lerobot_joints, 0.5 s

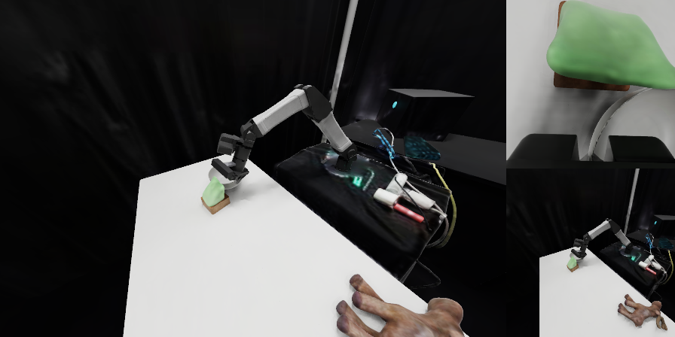R joints -20 134 105 -38 1 -39, 468 -207 47, 36 -15 -92, 26 -93 26, 2. Camera 654 280 458, -41 -73 -55, -85 52 -5
{"j1.pos": -20.5, "j2.pos": 133.6, "j3.pos": 105.3, "j4.pos": -38.4, "j5.pos": 1.1, "j6.pos": -38.8, "grip.pos": 3}

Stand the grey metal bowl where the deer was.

{"j1.pos": -20.5, "j2.pos": 130.8, "j3.pos": 112.8, "j4.pos": -47.2, "j5.pos": 1.1, "j6.pos": -38.9, "grip.pos": 0}
